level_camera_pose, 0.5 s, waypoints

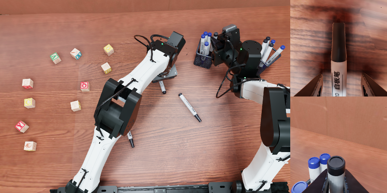R 231 763 502, -37 29 88, 92 -2 40, 14. L 35 882 413, -4 99 15, 97 0 25, 41. Camera 896, -3 94 35, 100 3 0
R558691376463529588592498540014 L509721353496599515597500525041

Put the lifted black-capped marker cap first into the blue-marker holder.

R559697373463533587592501539009 L508721353495599516597500525041
